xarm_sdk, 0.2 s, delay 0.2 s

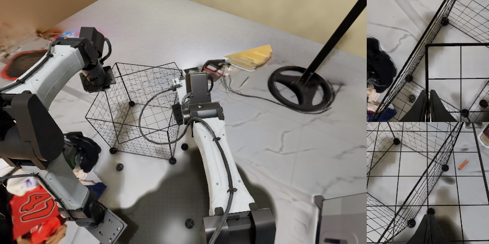R 429 169 366, 37 54 -75, 83 -56 1, 2. L 347 470 364, 18 31 -94, 83 -56 -2, 5. Camera 113 -39 897, 44 29 -85, 55 -84 0
right.set_servo_cartesian([429.0, 168.5, 365.8, 179.3, -41.0, 56.5])
right.set_gripper_position(16)
left.set_servo_cartesian([347.4, 469.8, 363.6, -178.5, -20.6, 55.6])
left.set_gripper_position(47)

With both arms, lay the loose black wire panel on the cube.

right.set_servo_cartesian([425.2, 226.3, 376.7, 180.6, -44.2, 54.4])
right.set_gripper_position(0)
left.set_servo_cartesian([350.4, 527.0, 375.3, -179.9, -24.1, 54.3])
left.set_gripper_position(0)
